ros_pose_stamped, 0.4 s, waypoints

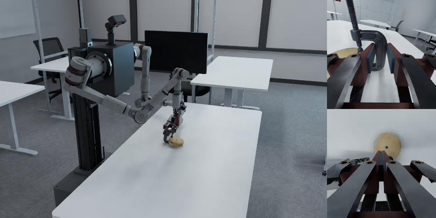R 420 7 132, 1 0 -100, 0 -100 0, 0. L 357 -7 64, -2 -99 -12, -98 -1 19, 21. Camera 954 -1671 865, -33 88 -34, 94 35 0
right_pose: {position: {x: 0.4204, y: 0.0067, z: 0.1319}, orientation: {x: 1.000, y: 0.000, z: 0.007, w: 0.002}}
right_gripper: {position: 0.0000}
left_pose: {position: {x: 0.3567, y: -0.0067, z: 0.0642}, orientation: {x: 0.573, y: -0.482, z: 0.418, w: 0.515}}
left_gripper: {position: 0.0215}

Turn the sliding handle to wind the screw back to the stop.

right_pose: {position: {x: 0.3973, y: 0.0097, z: 0.1359}, orientation: {x: 1.000, y: 0.001, z: 0.005, w: 0.004}}
left_pose: {position: {x: 0.3556, y: -0.0071, z: 0.0628}, orientation: {x: 0.580, y: -0.480, z: 0.408, w: 0.516}}
left_gripper: {position: 0.0000}
